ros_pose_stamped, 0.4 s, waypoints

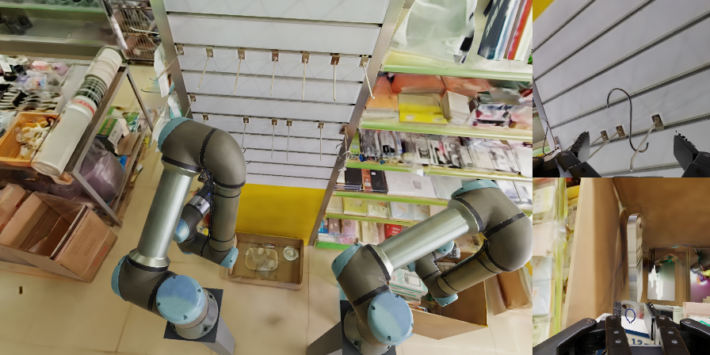R 380 -693 838, 16 -32 -93, -97 9 -20, 28. L 485 226 1260, 90 -40 -15, 43 83 36, 87. Camera -165 45 2235, 55 3 -84, 8 -100 1
right_pose: {position: {x: 0.3799, y: -0.6933, z: 0.8382}, orientation: {x: 0.650, y: -0.738, z: 0.176, w: 0.044}}
right_gripper: {position: 0.0276}
left_pose: {position: {x: 0.4845, y: 0.2262, z: 1.2600}, orientation: {x: 0.292, y: 0.699, z: -0.014, w: 0.653}}
left_gripper: {position: 0.0871}

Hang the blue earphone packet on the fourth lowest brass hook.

right_pose: {position: {x: 0.3837, y: -0.6975, z: 0.8196}, orientation: {x: 0.650, y: -0.738, z: 0.176, w: 0.043}}
right_gripper: {position: 0.0002}
left_pose: {position: {x: 0.4852, y: 0.2257, z: 1.2596}, orientation: {x: 0.292, y: 0.698, z: -0.014, w: 0.653}}
left_gripper: {position: 0.0876}
